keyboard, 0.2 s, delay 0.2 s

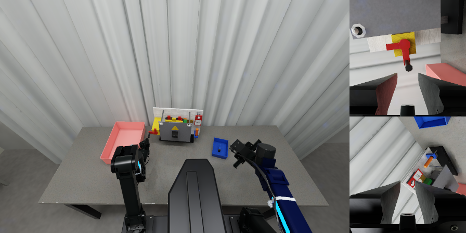R 321 655 413, -14 50 85, -67 58 -46, 25. L -189 788 542, 10 13 99, -13 98 -11, 36. Camera 996, -1 72 70, 100 1 0

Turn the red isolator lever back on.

L> d1 f2 w7 x1
